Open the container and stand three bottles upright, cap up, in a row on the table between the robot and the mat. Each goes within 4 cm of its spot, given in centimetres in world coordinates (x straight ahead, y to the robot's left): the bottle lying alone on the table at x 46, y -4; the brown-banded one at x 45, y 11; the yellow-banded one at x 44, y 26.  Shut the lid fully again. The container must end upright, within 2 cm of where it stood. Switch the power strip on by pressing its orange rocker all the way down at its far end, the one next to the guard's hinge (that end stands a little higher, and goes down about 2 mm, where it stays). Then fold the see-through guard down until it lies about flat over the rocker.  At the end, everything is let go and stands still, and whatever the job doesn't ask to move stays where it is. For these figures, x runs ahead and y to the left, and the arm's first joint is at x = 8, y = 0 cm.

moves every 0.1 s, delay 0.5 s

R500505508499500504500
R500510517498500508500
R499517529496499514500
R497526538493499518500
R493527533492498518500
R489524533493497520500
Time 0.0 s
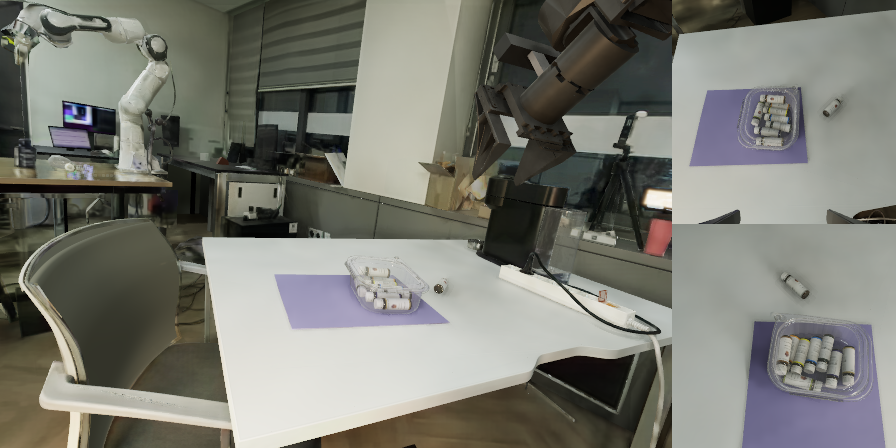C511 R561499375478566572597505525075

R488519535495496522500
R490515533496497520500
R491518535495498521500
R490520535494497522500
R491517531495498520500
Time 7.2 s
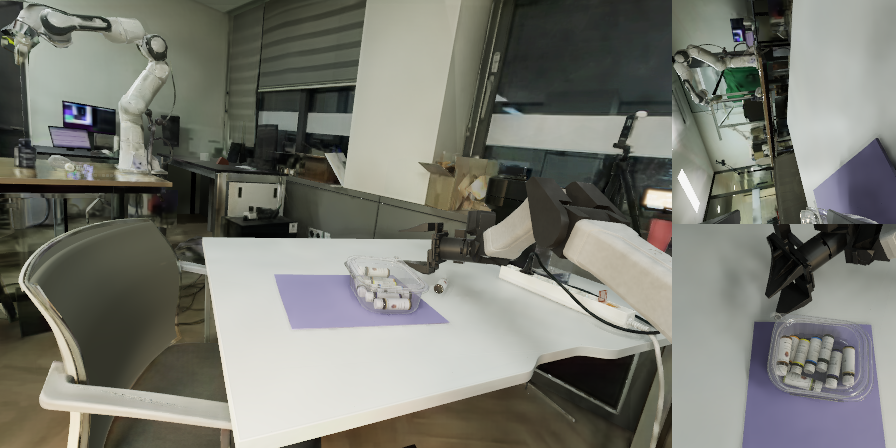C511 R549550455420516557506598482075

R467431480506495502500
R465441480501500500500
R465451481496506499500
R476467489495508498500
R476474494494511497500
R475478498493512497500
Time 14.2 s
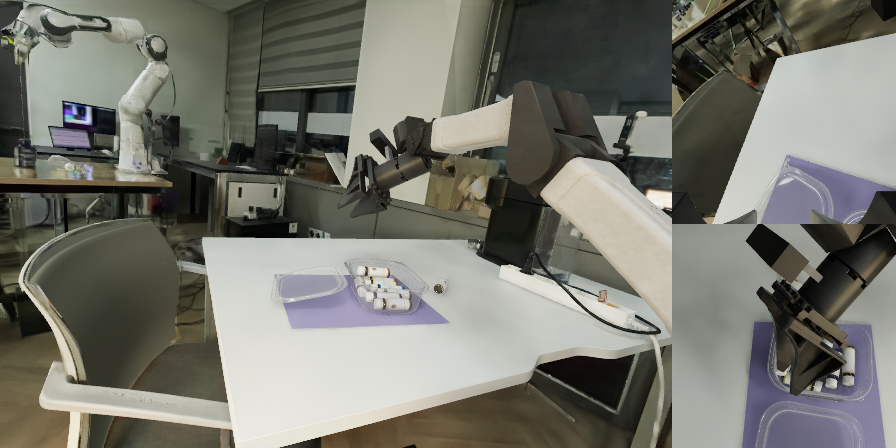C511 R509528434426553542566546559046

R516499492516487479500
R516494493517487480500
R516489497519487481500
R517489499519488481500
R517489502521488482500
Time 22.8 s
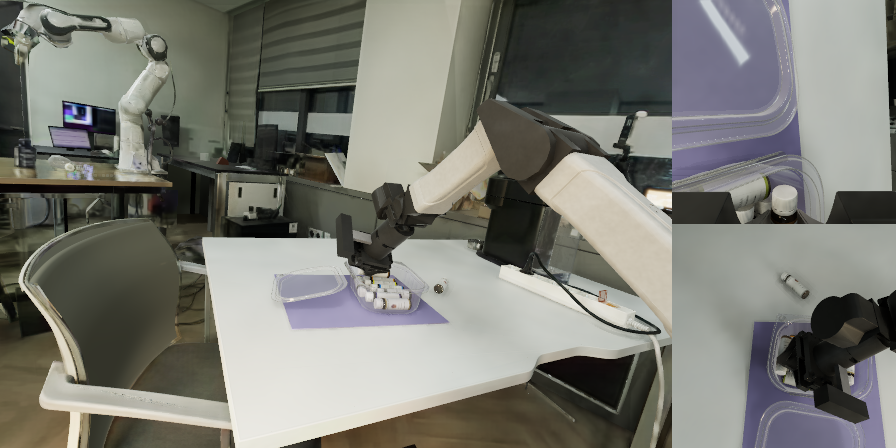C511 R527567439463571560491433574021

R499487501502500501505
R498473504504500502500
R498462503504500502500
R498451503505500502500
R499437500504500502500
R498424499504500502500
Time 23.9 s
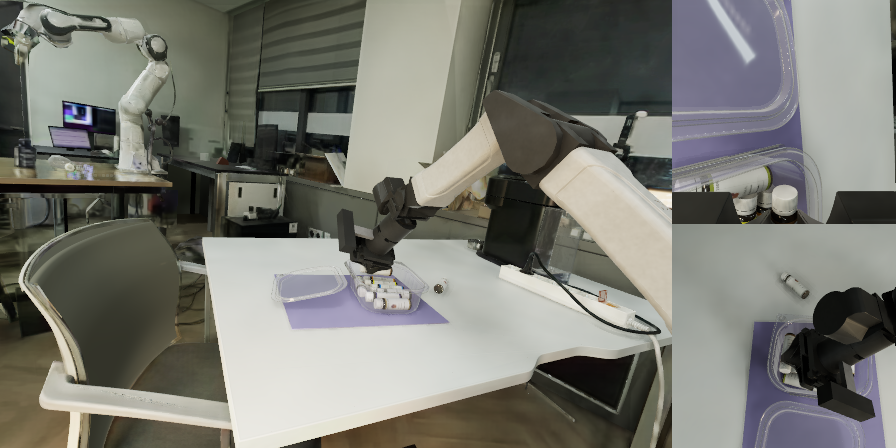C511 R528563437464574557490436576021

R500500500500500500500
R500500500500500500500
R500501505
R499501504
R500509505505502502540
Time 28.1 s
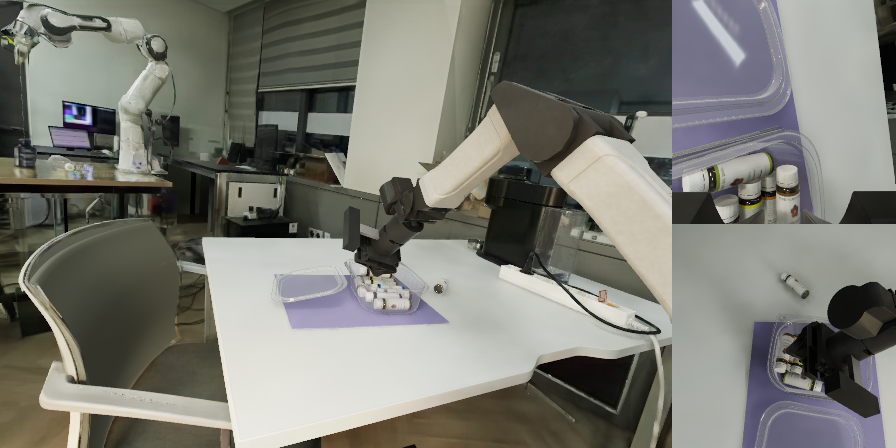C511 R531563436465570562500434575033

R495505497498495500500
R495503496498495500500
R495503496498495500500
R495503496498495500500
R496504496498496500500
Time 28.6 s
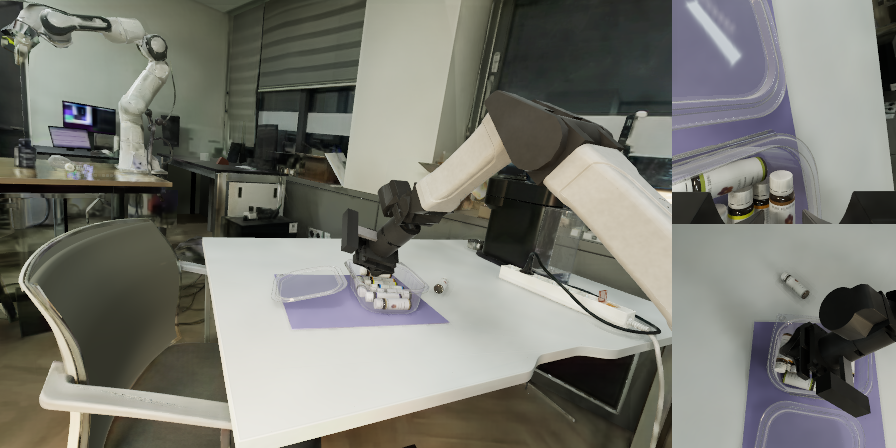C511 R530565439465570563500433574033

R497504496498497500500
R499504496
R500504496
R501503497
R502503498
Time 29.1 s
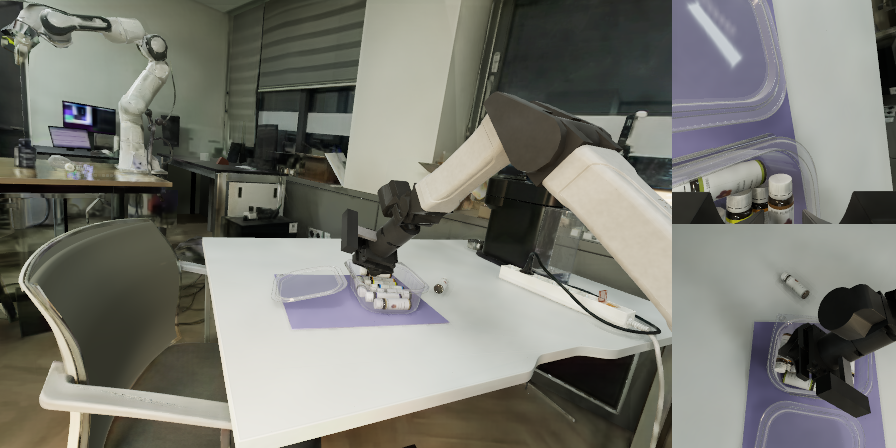C511 R529565439464569562498433574033

R502502499
R501502499
R501502499
hold
hold
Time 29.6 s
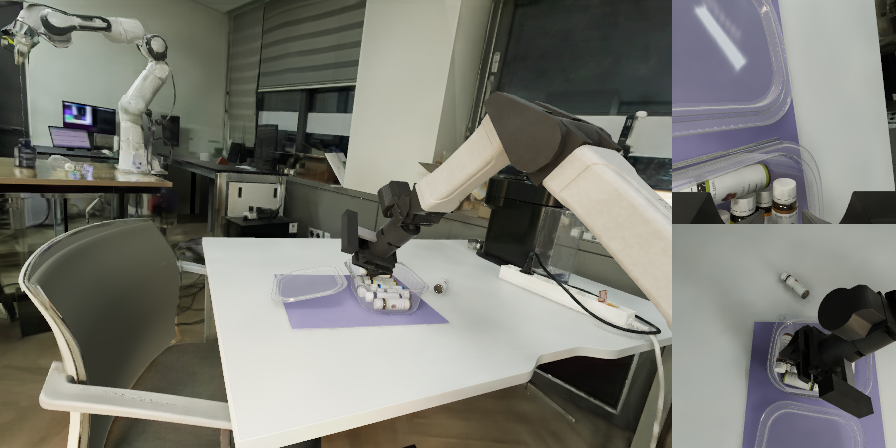C511 R528565438462570560497434575033

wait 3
R501505500
R501509500499500499500
R501510500
R500509503
R500508504499501500500
R499505505
R499500505500501500500
R500500503
R500500502
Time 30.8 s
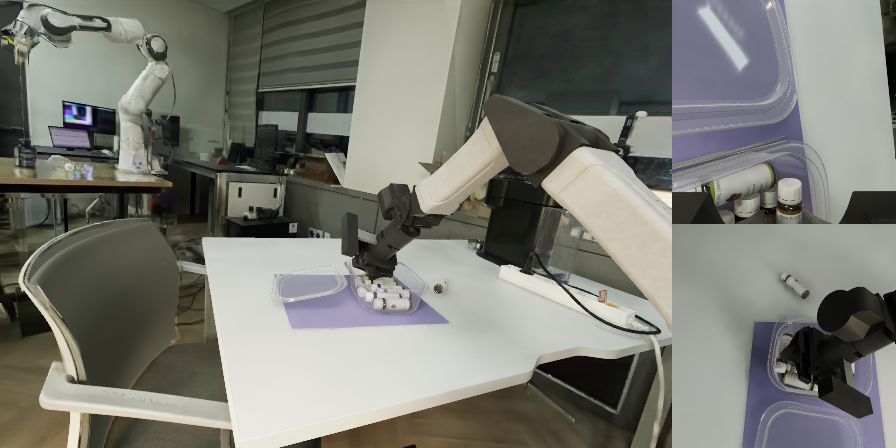C511 R529567438462571560496434575033

hold
hold
hold
hold
hold
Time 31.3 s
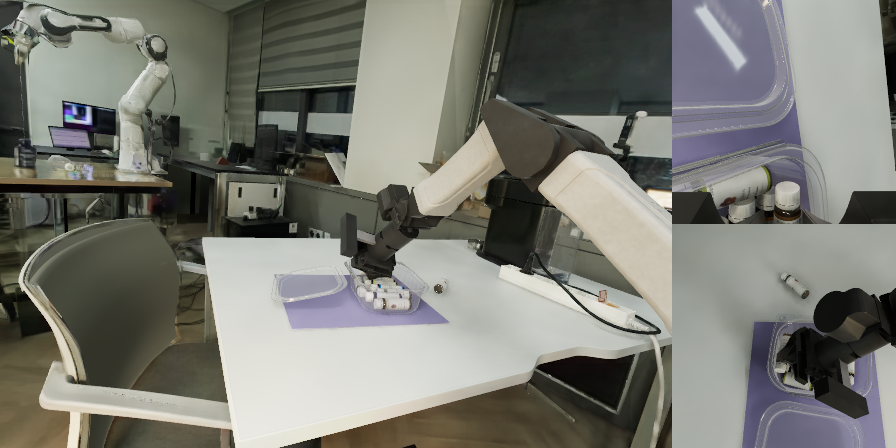C511 R528567439462570560496434575033

hold
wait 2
R501500500500500500495
R501500500500500500495
R501500500500500500494
R501500500500500500494
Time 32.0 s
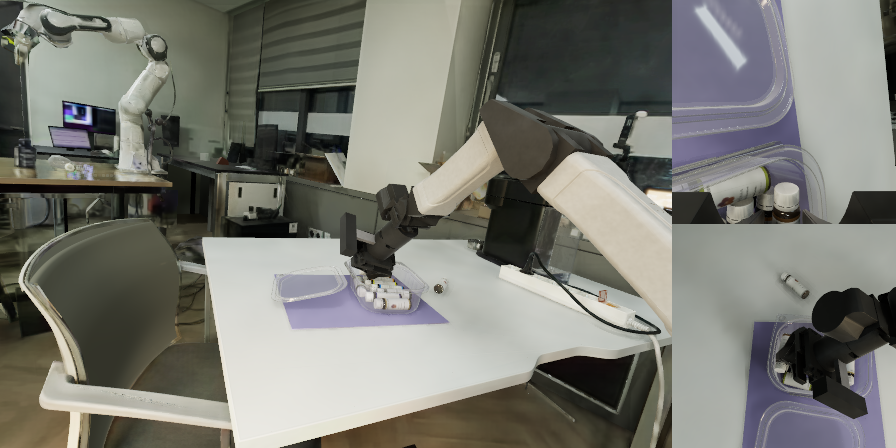C511 R528567440462570560496434575033

R501500500500500500495
R501501500500501500494
R501501500500500500495
R501501500500500500495
R501501500500500500507
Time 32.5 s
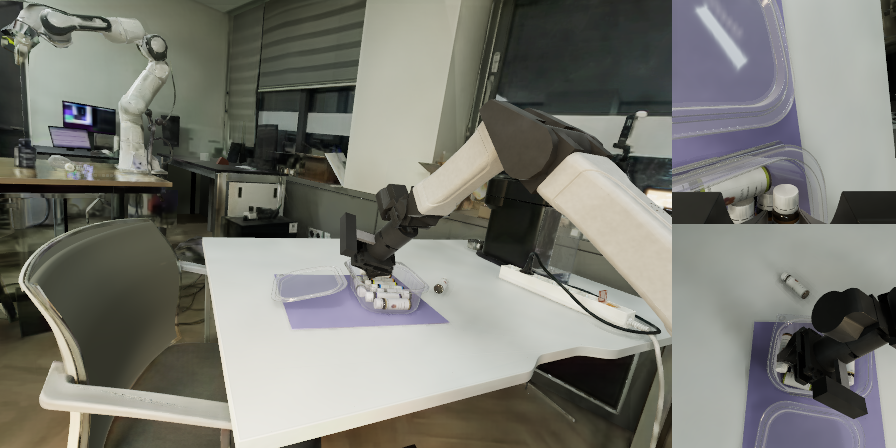C511 R528567440462571560496434575024

hold
hold
hold
R500487502502500501505
R498473505505500502500
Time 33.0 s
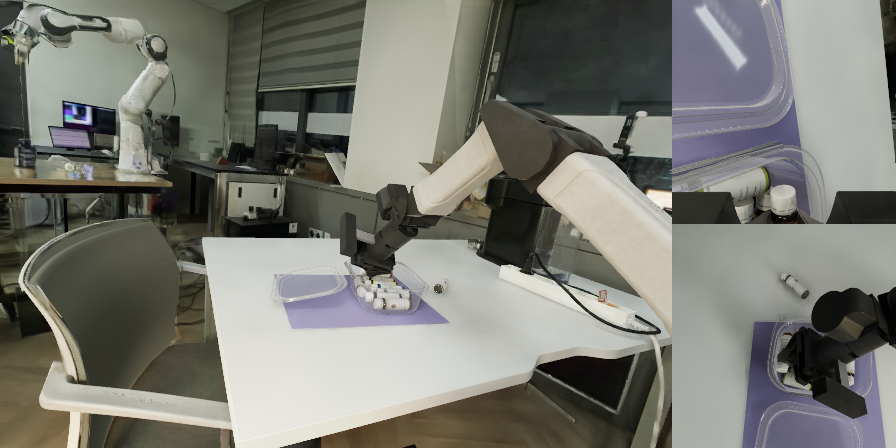C511 R528567440462571560496434575021

R499462505505500502500
R499451505505500502500
R499436501503500502500
R500421497502500501500
R498422499504500502500
R496426504507500503500
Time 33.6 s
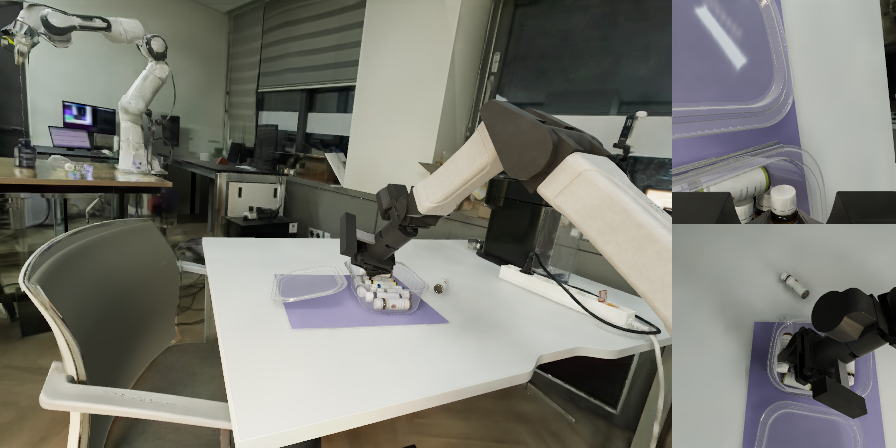C511 R528567440462571560496434575021

R495429492504500503500
R496434476499500502500
R496439462494500501500
R495442455493500500500
R495453455492500500500
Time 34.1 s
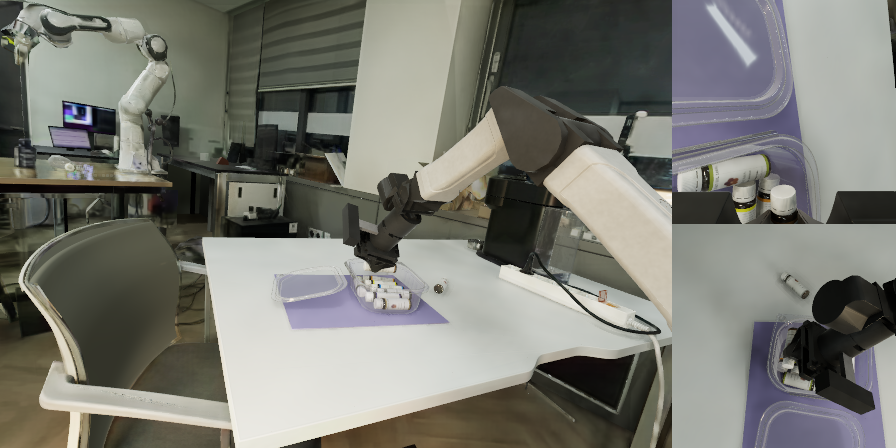C511 R529561437464575556495438579021

R493468449490499499500
R494478445487499499500
R496482446487499498500
R497479447488500499500
R496475447489500500500
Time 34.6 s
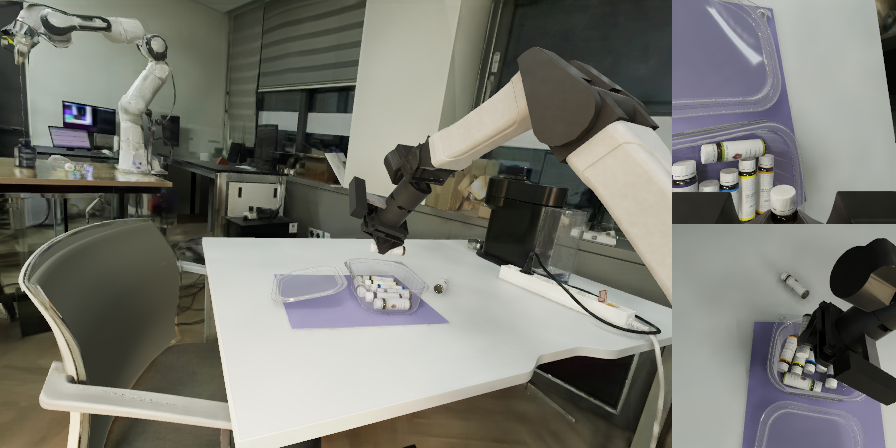C511 R531548430465578551497444583021

R495473450491499500500
R494474449491499501500
R494477448490499501500
R494480450490499501500
R494488452490499501500
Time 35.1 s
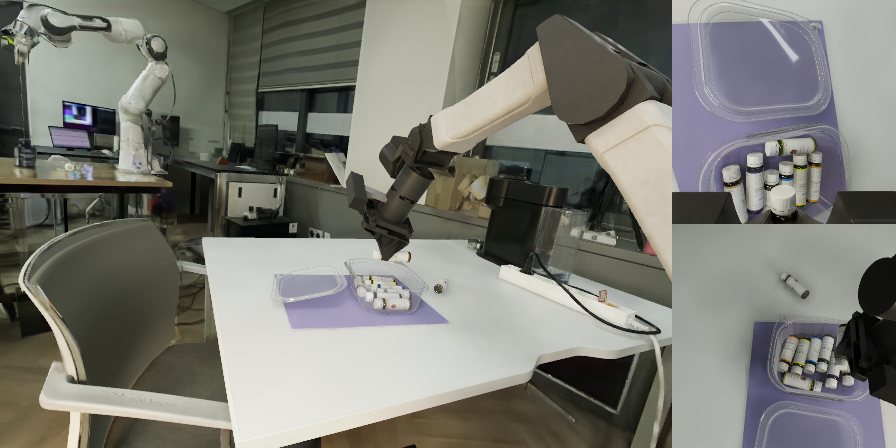C511 R531549412469588536495461592021

R493496453489499502500
R493500456490499502500
R493506459491499503500
R492509463492499503500
R491511466493499503500
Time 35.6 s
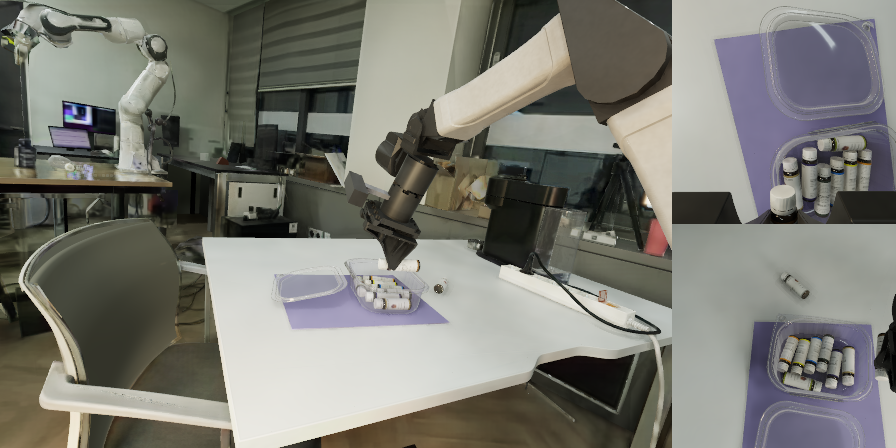C511 R531548396473594521495476597021

R488511472495499504500
R486511476497499505500
R485507484499499506500
R485507491501499506500
R484507496502499507500
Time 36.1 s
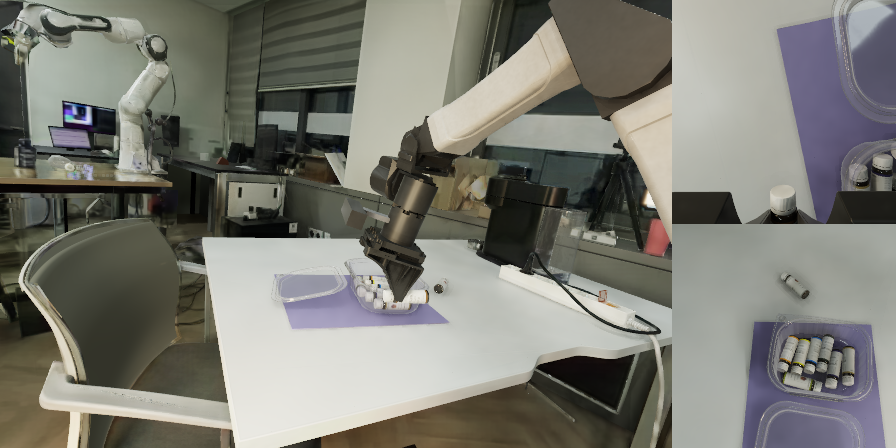C511 R533558380478598504496495600021

R485506498503499506500
R486508498502498506500
R486509499502498505500
R486510499502498505500
R487507499502498505500
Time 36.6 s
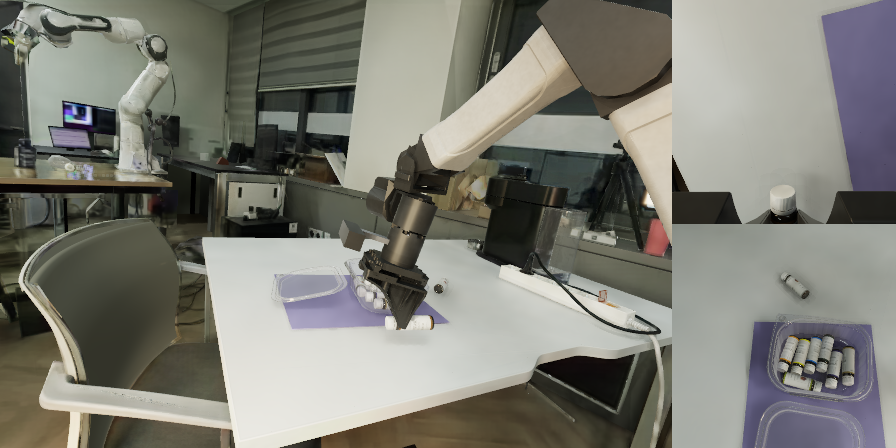C511 R533565372480598496496503600021

R487505498502498505500
R487505499502498505500
R487506499502498505500
R488508498502498504500
R488505498502498504500
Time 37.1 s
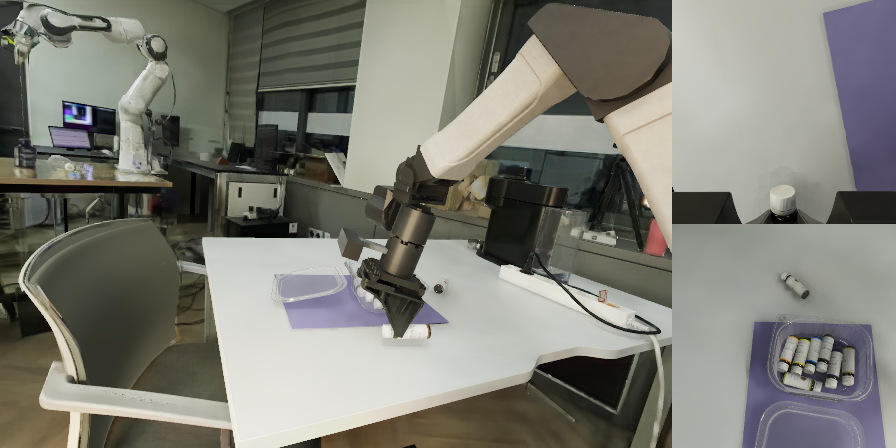C511 R533569372479598497497502600021

R488502498502498504500
R488499499502498504500
R488498499502498504500
R489498498502498504500
R489498498502498504500
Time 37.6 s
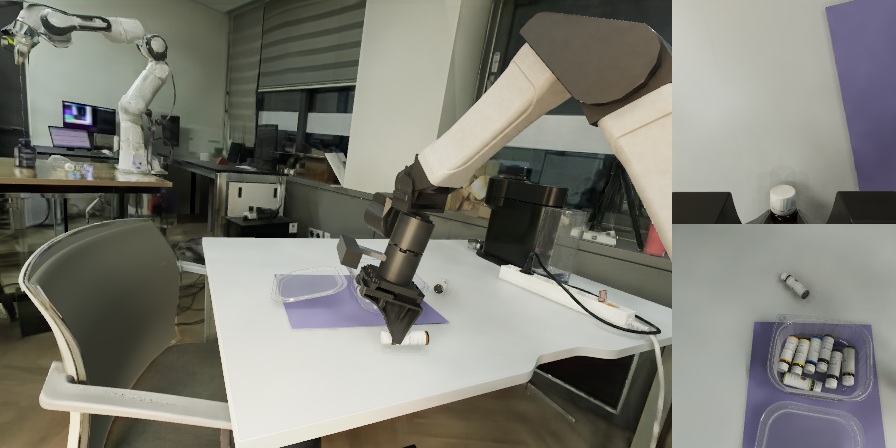C511 R533572372478598497497502600021

R490498498501498504500
R492496500501499503500
R495495502
R498495503
R499496502
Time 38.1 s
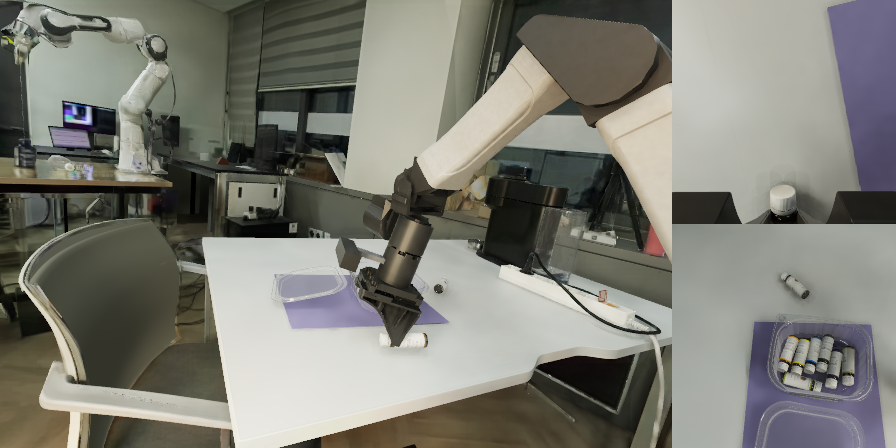C511 R532573372478597498496502600021

R499496502
R500496502
R500496501
R500496501
R500496501
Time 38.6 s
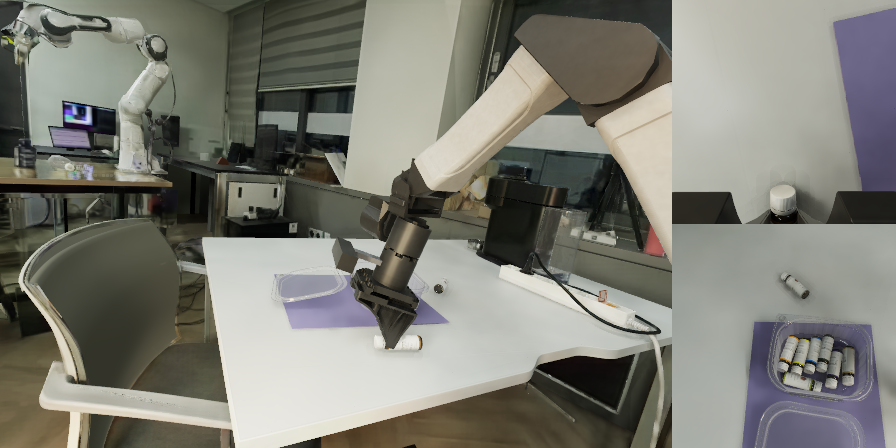C511 R530573371475597497495501600021

R500496501
R500496501
R500496501
R500497501
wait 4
R501500500500500500524
R501500500500500500524
R501500500500500500516
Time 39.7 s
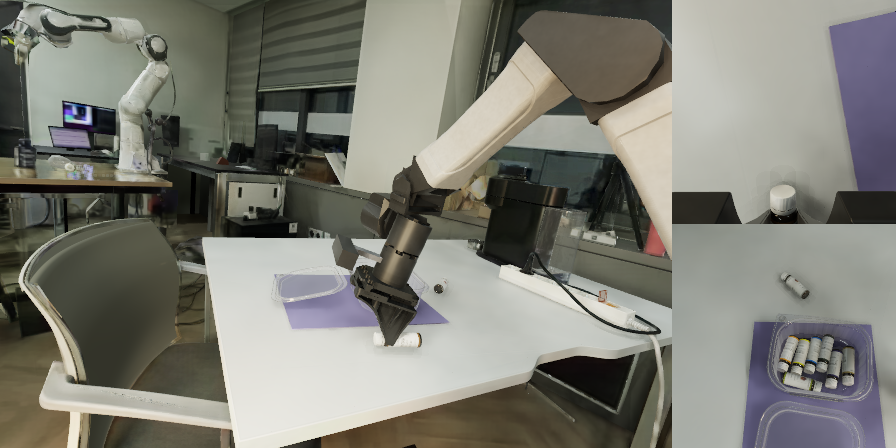C511 R529572371475597498495500600021

hold
hold
hold
hold
R501501499500500496500
R501501499500500493500
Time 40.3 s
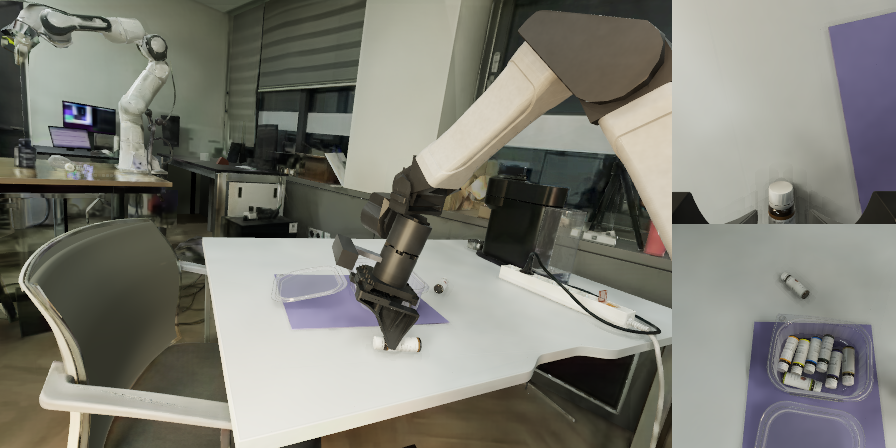C511 R529572371475597498495500600044

R503502500501501487500
R504502500501501481500
R505504503502501477500
R510512501501502474500
R517519497499502472500
R521522494498503470500
R521520495498503470500
R518518497499502471500
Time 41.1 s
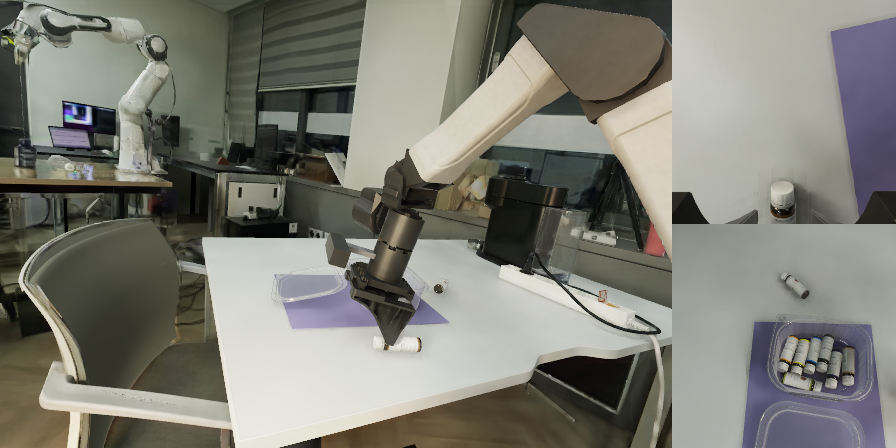C511 R528570371481598501494498600044

R516514497499502477500
R515511497499501483500
R514509497499501488500
R512508498499501491500
R508510500499500493500
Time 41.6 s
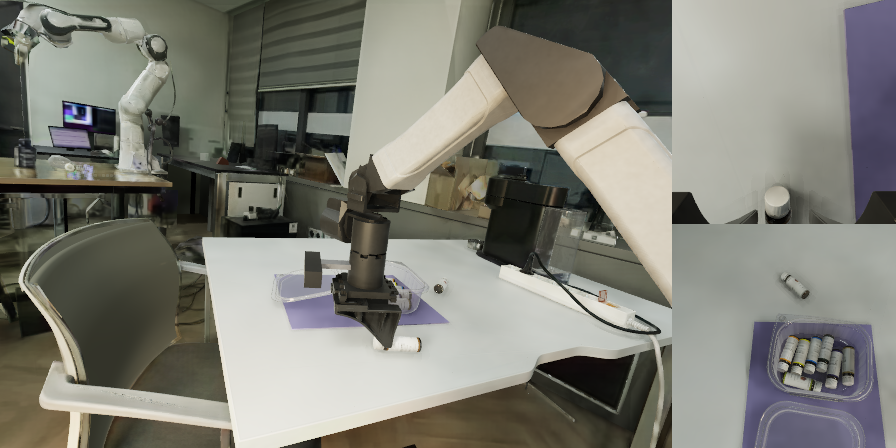C511 R528573372507600503494498600044

R507510500499500493500
R506510499499500495500
R504507499499500496500
R502503499
hold
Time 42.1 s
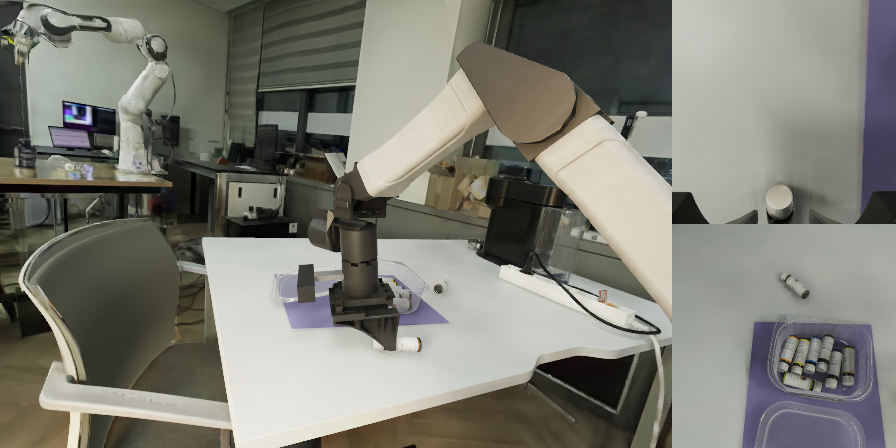C511 R530574372518598503495498600044

hold
R498500500
hold
hold
hold
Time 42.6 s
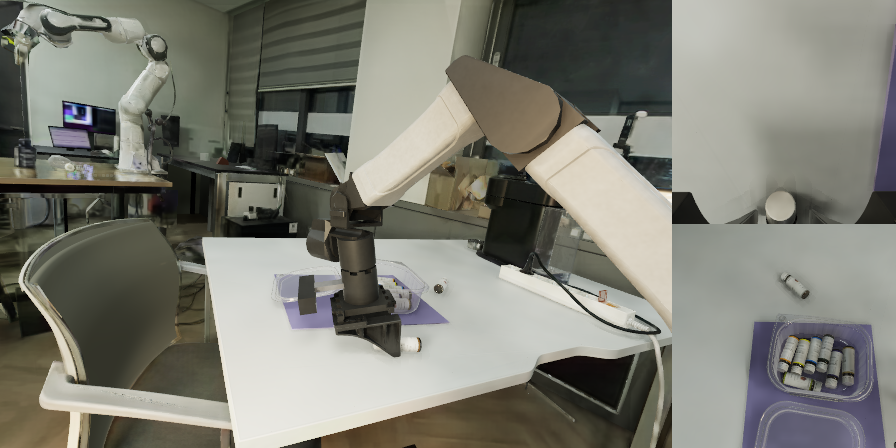C511 R533577372524597502495499600044

hold
R499500500500500501495
R499500500500500501495
R499500500500500501490
R499500500500500501490
R499500500500500501490
R499500500500500501490
R499500500500500501495
R500500500500500500490
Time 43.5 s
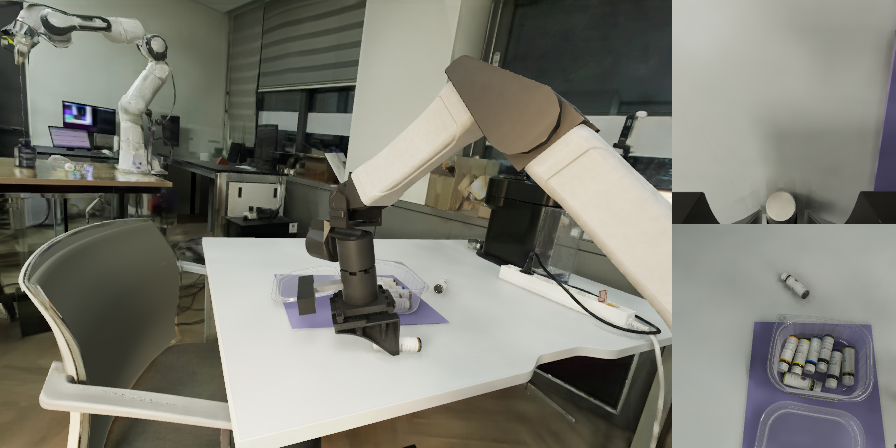C511 R532577371524597502495499600035

R500500499499500500495
R500500500499500500495
R500500500500500500495
R499500500500500501505
R497488502501500504500
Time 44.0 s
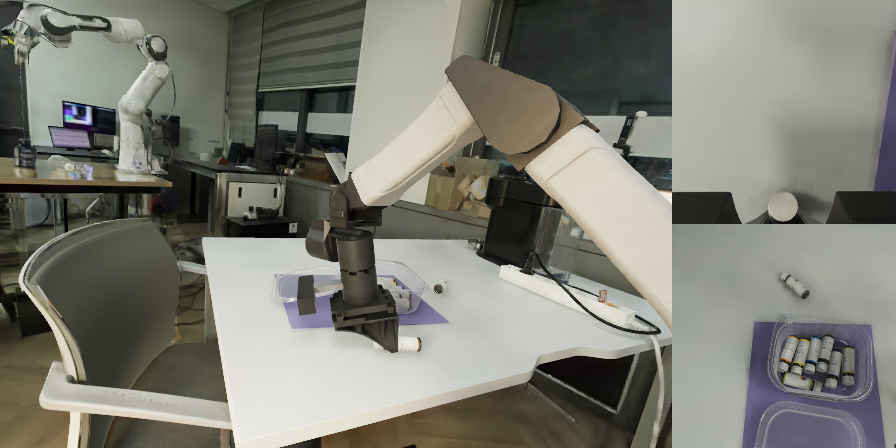C511 R532577371524597502495499600021

R496476503502500507500
R497467503502500511500
R496458503503500515500
R498457503503500520500
R500462504502501523500
R501470504502500526500
R498476504502500528500
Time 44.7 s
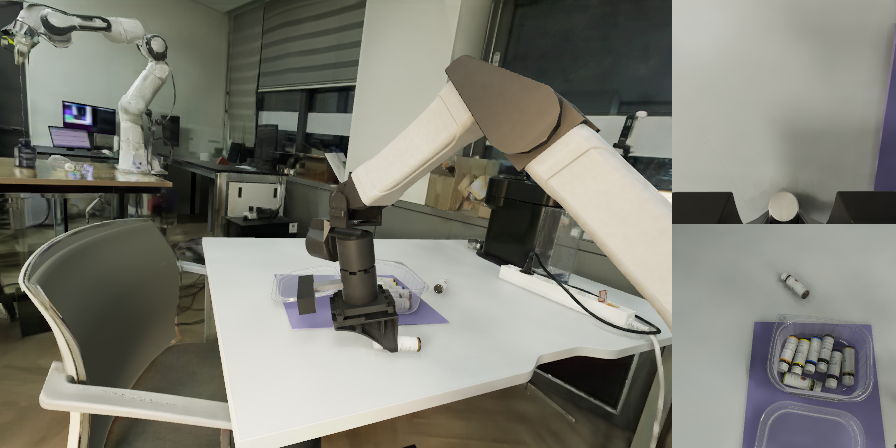C511 R532576371523597502495499600020

R495478503502499529500
R491478505503498530500
R489480506504498531500
R490481506505498531500
R490484506505498531500
